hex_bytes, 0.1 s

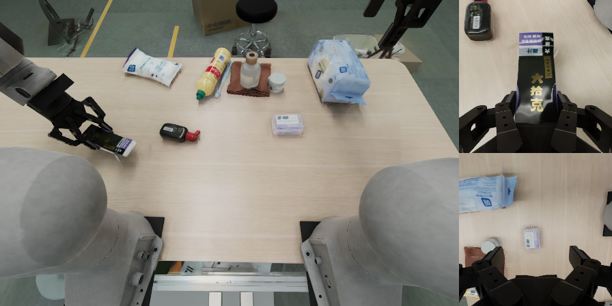R 253 208 359, -1 100 0, -5 0 -100, 85. L -361 472 309, 49 84 -23, -39 -2 -92, 48. Camera 521, -1 88 48, 100 1 0

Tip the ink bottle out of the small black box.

8008008008008008000037DE80F81880280C803E6F
